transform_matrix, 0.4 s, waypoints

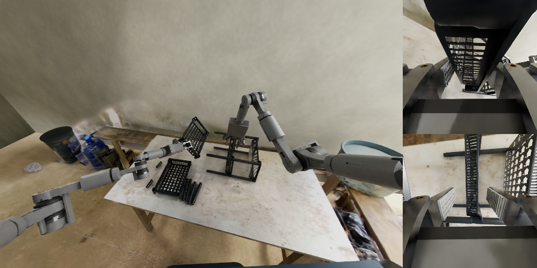R 672 -195 210, 26 2 -97, -30 -95 -10, 53. L 680 61 206, 70 -57 -44, -24 -76 60, 43. Base. Camera 55 -1 748, 81 -2 -59, -3 -100 -2
right matrix: 0.917 -0.305 0.258 0.672 -0.320 -0.947 0.018 -0.195 0.239 -0.099 -0.966 0.210; gripper: 0.053
left matrix: 0.677 -0.242 0.695 0.680 0.315 -0.759 -0.570 0.061 0.666 0.604 -0.438 0.206; gripper: 0.043
base: 0.000 0.000 0.000

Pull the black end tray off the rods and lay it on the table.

right matrix: 0.915 -0.286 0.284 0.684 -0.359 -0.899 0.253 -0.192 0.183 -0.333 -0.925 0.271; gripper: 0.054
left matrix: 0.742 -0.147 0.654 0.666 0.517 -0.496 -0.698 0.031 0.427 0.856 -0.292 0.249; gripper: 0.000
